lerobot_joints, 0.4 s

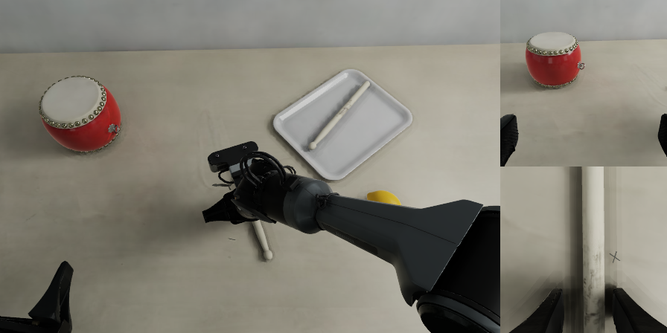R joints 41 124 -78 -16 34 41, 327 11 14, 30 9 -95, 32 -95 1, 37. L joints -5 1 1 1 20 -3, 174 287 177, 96 -8 -28, -7 -100 3, 100. Camera 81 7 620, 47 0 -88, 0 -100 0
{"right_j1.pos": 40.9, "right_j2.pos": 124.0, "right_j3.pos": -77.6, "right_j4.pos": -15.6, "right_j5.pos": 34.3, "right_j6.pos": 41.5, "right_grip.pos": 37, "left_j1.pos": -5.5, "left_j2.pos": 0.8, "left_j3.pos": 1.0, "left_j4.pos": 1.3, "left_j5.pos": 20.4, "left_j6.pos": -2.9, "left_grip.pos": 100}

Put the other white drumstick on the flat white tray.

{"right_j1.pos": 40.4, "right_j2.pos": 123.5, "right_j3.pos": -76.6, "right_j4.pos": -15.6, "right_j5.pos": 33.7, "right_j6.pos": 40.9, "right_grip.pos": 0, "left_j1.pos": -5.5, "left_j2.pos": 0.8, "left_j3.pos": 1.0, "left_j4.pos": 1.3, "left_j5.pos": 20.4, "left_j6.pos": -2.9, "left_grip.pos": 100}
